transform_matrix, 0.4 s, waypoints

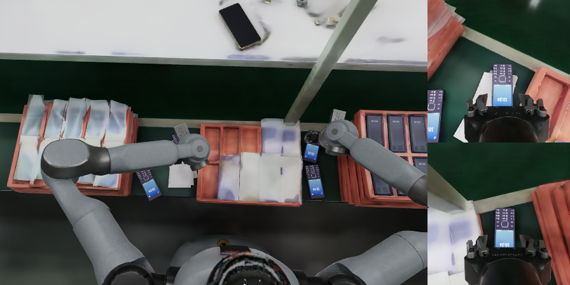R 501 -333 78, 24 -5 -97, -23 -97 -1, 67. L 464 168 79, 32 17 -93, 48 -88 1, 67. Camera 79 53 1328, 31 1 -95, 3 -100 0
right matrix: 0.944 -0.229 0.238 0.501 -0.224 -0.973 -0.048 -0.333 0.242 -0.008 -0.970 0.078; gripper: 0.067
left matrix: 0.819 0.475 0.321 0.464 0.444 -0.880 0.168 0.168 0.363 0.005 -0.932 0.079; gripper: 0.067

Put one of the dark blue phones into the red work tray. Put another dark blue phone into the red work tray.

right matrix: 0.955 -0.247 0.166 0.514 -0.245 -0.969 -0.037 -0.342 0.170 -0.006 -0.985 0.018; gripper: 0.066
left matrix: 0.805 0.462 0.372 0.484 0.420 -0.887 0.194 0.178 0.420 0.000 -0.908 0.025; gripper: 0.066
